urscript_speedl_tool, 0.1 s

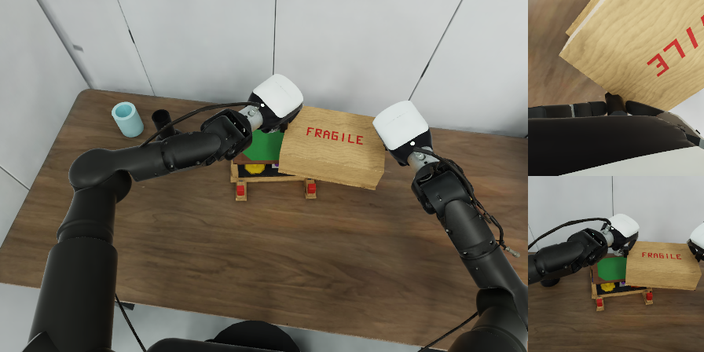R 286 671 459, 13 96 26, -57 -14 81, 20, tips -54 134 168, -51 171 165, -39 119 98, -57 126 97, -77 128 95. L 47 671 511, 14 99 9, 83 -16 54, 19, tips 55 135 169, 51 175 162, 41 124 102, 57 127 101, 77 129 98. Camera 846, 0 88 48, 100 0 0

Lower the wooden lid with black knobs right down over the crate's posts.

speedl(in_tool([0.078, 0.218, -0.001, -0.14, 0.05, -0.36]), a=5) # right
rq_move(255) # right
set_thumb([0.000, 0.000, 0.000]) # right
set_index([0.000, 0.000, 0.000]) # right
set_middle([0.000, 0.000, 0.000]) # right
set_ring([0.000, 0.000, 0.000]) # right
set_little([0.000, 0.000, 0.000]) # right
speedl(in_tool([0.147, -0.147, -0.039, -0.06, 0.03, -0.39]), a=5) # left
rq_move(255) # left
set_thumb([0.000, 0.000, 0.000]) # left
set_index([0.000, 0.000, 0.000]) # left
set_middle([0.000, 0.000, 0.000]) # left
set_ring([0.000, 0.000, 0.000]) # left
set_little([0.000, 0.000, 0.000]) # left
